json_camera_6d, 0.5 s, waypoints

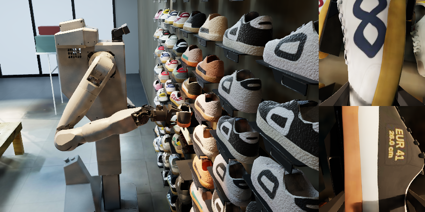R 106 57 1516, 93 4 37, 19 -91 -38, 69. L -32 48 2049, 89 9 -44, 0 98 19, 47. Camera 949, 0 -94 -34
{"right": {"position": [0.106, 0.057, 1.516], "rotation": [-0.323, -0.418, 0.849, 0.187, -0.907, -0.376], "gripper": 0.069}, "left": {"position": [-0.032, 0.048, 2.049], "rotation": [-0.452, 0.167, -0.876, -0.003, 0.982, 0.189], "gripper": 0.047}}

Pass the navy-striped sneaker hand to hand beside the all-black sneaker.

{"right": {"position": [0.106, 0.067, 1.518], "rotation": [-0.318, -0.424, 0.848, 0.186, -0.905, -0.382], "gripper": 0.029}, "left": {"position": [-0.031, 0.074, 2.021], "rotation": [-0.451, 0.151, -0.880, -0.046, 0.980, 0.192], "gripper": 0.006}}
